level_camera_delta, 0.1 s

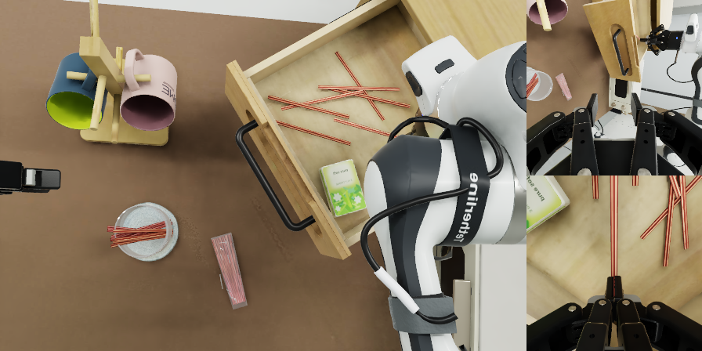R 282 737 125, 4 100 1, 26 -2 97, 3. L -193 615 50, 86 50 1, 50 -86 1, 44. Camera 1010, 9 99 10, 100 -9 0

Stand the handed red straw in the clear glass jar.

R499453474498494506497 L500500500500500500501
